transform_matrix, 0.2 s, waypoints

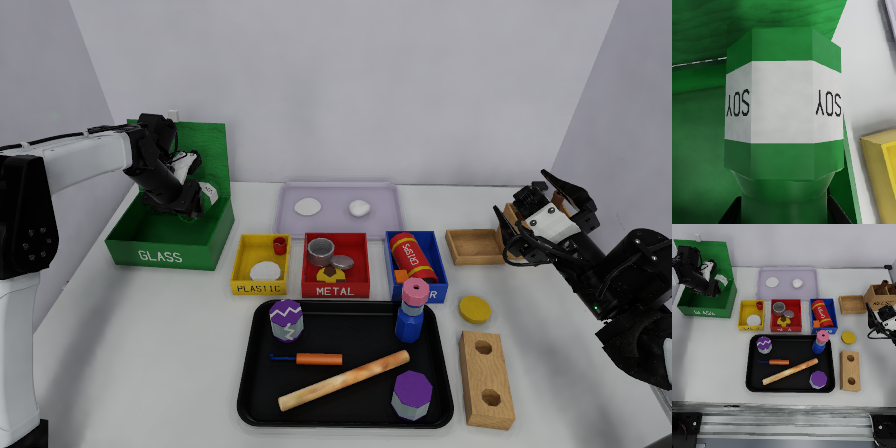R 330 -269 301, 91 36 18, -14 71 -69, 77. L 517 318 108, 41 -15 -90, -24 -97 5, 43. Camera -169 5 677, 75 0 -66, 1 -100 1
right matrix: 0.378 -0.142 0.915 0.330 -0.607 0.708 0.361 -0.269 -0.699 -0.692 0.182 0.301; gripper: 0.077
left matrix: 0.878 -0.242 0.413 0.517 -0.199 -0.969 -0.146 0.318 0.436 0.046 -0.899 0.108; gripper: 0.043

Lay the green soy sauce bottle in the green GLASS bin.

right matrix: 0.381 -0.147 0.913 0.330 -0.610 0.702 0.368 -0.268 -0.695 -0.697 0.178 0.300
left matrix: 0.880 -0.239 0.411 0.523 -0.196 -0.970 -0.145 0.318 0.433 0.047 -0.900 0.086; gripper: 0.000
